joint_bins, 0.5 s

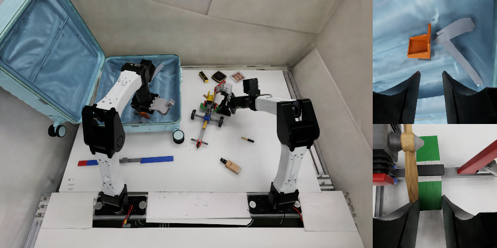R joints 8 120 75 -6 -50 -44, 451 -126 33, 28 81 -51, 94 -33 0, 32. L joints -14 117 106 -77 -1 98, 403 248 122, 5 1 -100, -93 38 -4, 34. Camera -115 39 850, 51 0 -86, -1 -100 -1

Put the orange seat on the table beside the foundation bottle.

128 128 128 128 128 128 57 121 135 103 158 121 123 71
